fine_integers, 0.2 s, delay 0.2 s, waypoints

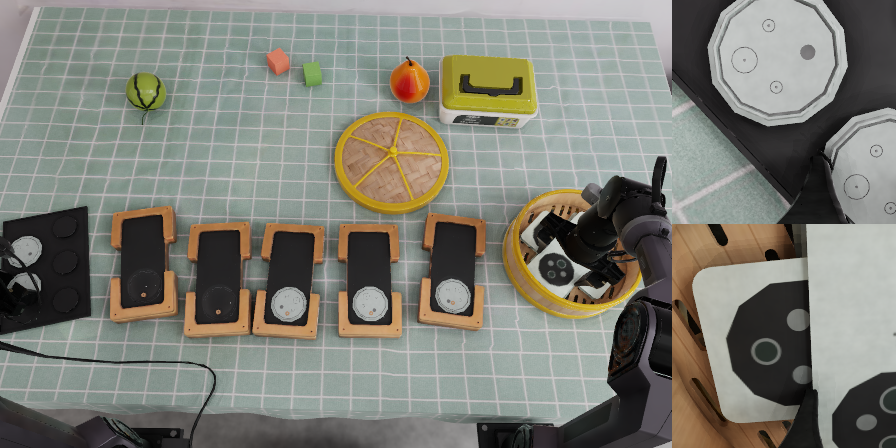R 304 -399 41, -1 1 -100, -75 -67 0, 73. L 269 530 18, 26 -15 -95, -51 -86 0, 53. Camera 9 -4 872, 40 -1 -91, -1 -100 1
30394,-39903,4051,-28611,12823,146,7321,26916,52980,1841,29182,-8092,4472,5334

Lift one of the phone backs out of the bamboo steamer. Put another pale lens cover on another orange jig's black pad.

30490,-39965,3665,-28666,12752,182,6232,26941,52996,2583,29093,-8104,4283,4032
